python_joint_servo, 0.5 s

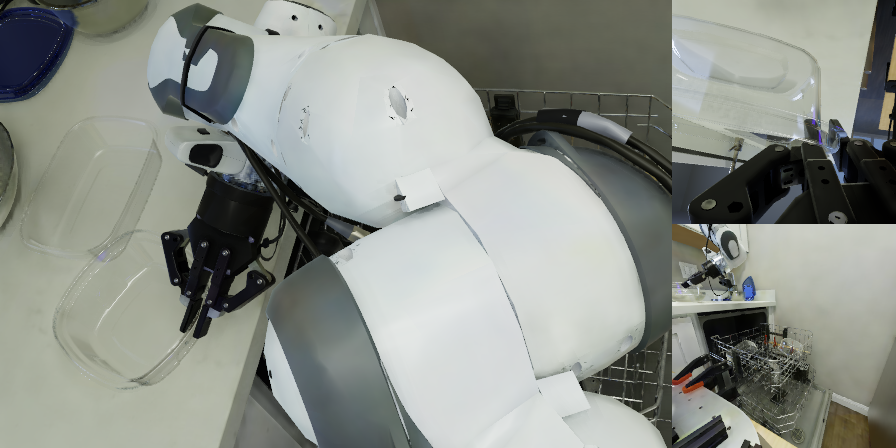R joints 5 21 28 -109 38 95 -146, 328 410 91, -74 40 -55, -34 -92 -20, 14. Camera -4 0 856, 49 29 -82, 14 -96 -26
arm.servo_j([0.092, 0.371, 0.482, -1.898, 0.666, 1.650, -2.552])
arm.gripper.move(0.014)

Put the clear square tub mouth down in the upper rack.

arm.servo_j([0.090, 0.355, 0.481, -1.903, 0.669, 1.616, -2.521])
arm.gripper.move(0.001)
